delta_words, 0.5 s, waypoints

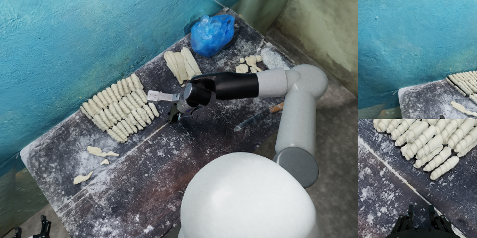R -39 927 374, -42 91 5, 14 1 99, 28. L -453 772 -50, -43 28 86, 89 0 45, 69. Camera 1021, 0 93 37, 100 0 0

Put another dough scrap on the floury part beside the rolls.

R right 141 away 71 cw 33 open 1 L right 0
